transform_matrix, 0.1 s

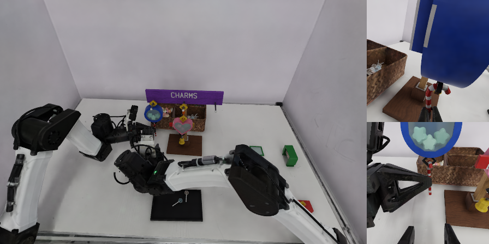R 333 100 119, 96 3 -26, 3 -100 1, 30. L 425 109 118, 24 -97 1, -93 -23 27, 4. Camera -163 -11 691, 75 0 -67, 2 -100 2
right matrix: 0.264 0.028 0.964 0.333 0.013 -1.000 0.026 0.100 0.964 0.006 -0.264 0.119; gripper: 0.030
left matrix: 0.261 -0.935 0.241 0.425 0.079 -0.228 -0.970 0.109 0.962 0.272 0.014 0.118; gripper: 0.004

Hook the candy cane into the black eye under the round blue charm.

right matrix: 0.264 0.028 0.964 0.333 0.013 -1.000 0.026 0.100 0.964 0.005 -0.264 0.120; gripper: 0.029
left matrix: 0.328 -0.901 0.283 0.422 0.052 -0.282 -0.958 0.110 0.943 0.329 -0.045 0.109; gripper: 0.000
